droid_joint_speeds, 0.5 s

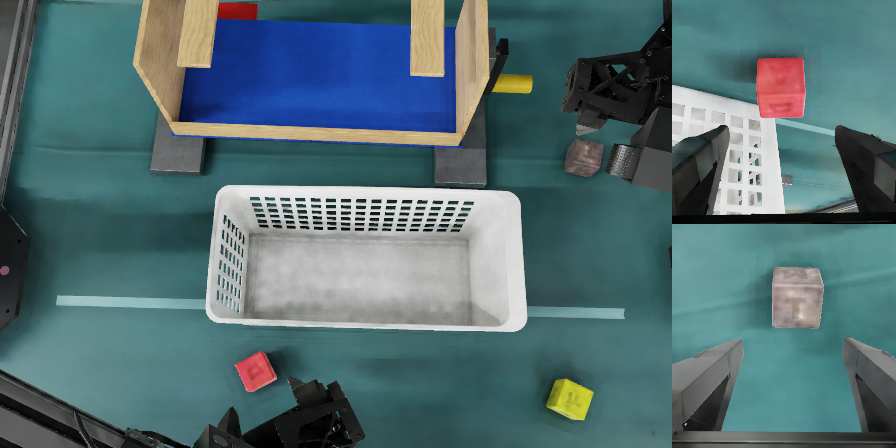R joints -42 -14 48 0 55 -120, 158 -286 82, -1 0 -100, 22 97 0, 53. L joints -28 34 -9 16 92 31, -133 79 73, 44 25 -86, -47 88 1, 57. Camera -130 2 690, 29 2 -96, 2 -100 -1

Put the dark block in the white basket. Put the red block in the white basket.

[0.00, 0.00, 0.00, 0.00, 0.00, 0.00, 0.19, 0.00, 0.00, 0.01, 0.00, -0.01, 0.00, 0.13]
